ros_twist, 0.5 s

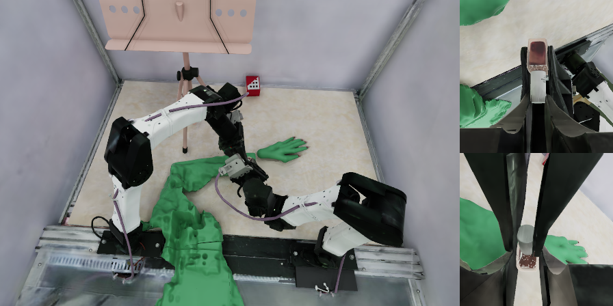R 258 -61 132, 96 25 -15, 29 -76 58, 21. L 253 -38 166, -18 -56 -81, 13 -83 54, 14. Camera -157 -11 860, 52 2 -85, 6 -100 1

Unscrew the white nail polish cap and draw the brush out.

right_twist: {linear: {x: -0.002, y: 0.001, z: -0.001}, angular: {x: -0.01, y: 0.00, z: 0.01}}
right_gripper: {position: 0.011}
left_twist: {linear: {x: -0.005, y: 0.006, z: 0.004}, angular: {x: -0.19, y: 0.37, z: 0.61}}
left_gripper: {position: 0.009}
